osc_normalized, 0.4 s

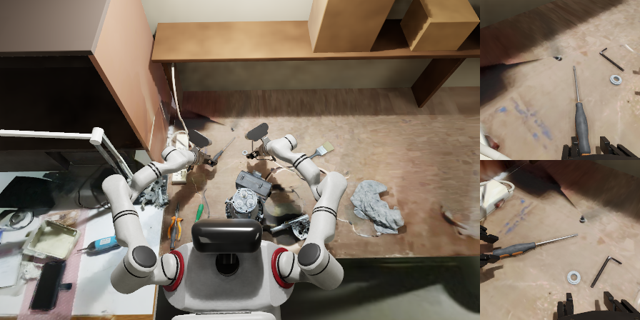R 530 -101 59, 40 30 -87, 60 -80 0, 48. L 506 91 45, 41 -32 -85, -62 -79 -1, 36. Camera -101 -35 1204, 46 0 -89, -2 -100 -1

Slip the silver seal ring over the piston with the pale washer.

[0.114, 0.228, -0.104, -0.002, -0.010, -0.041, -0.54, -0.103, 0.049, 0.166, 0.002, 0.007, -0.005, -0.29]
